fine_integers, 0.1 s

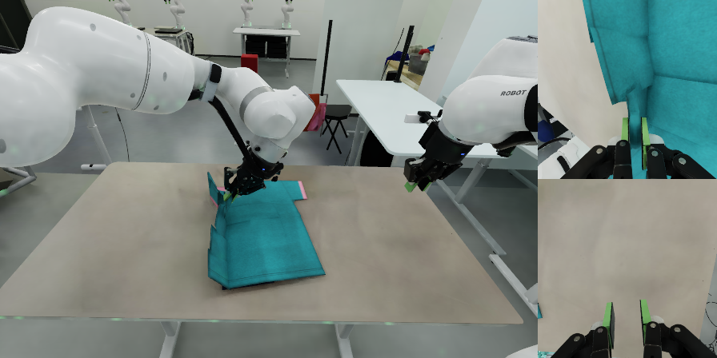R 418 -385 185, 17 4 -98, 16 -99 -1, 34. L 464 98 92, -12 56 -82, 17 -80 -57, 12. Camera -76 6 578, 79 -3 -61, -1 -100 3
41792,-38503,18462,-30964,-2427,-2769,3405,46379,9769,9199,-25240,-2680,848,1187

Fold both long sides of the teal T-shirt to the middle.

41792,-38500,18453,-30963,-2428,-2767,3458,47056,6925,7570,-24221,-2666,954,35
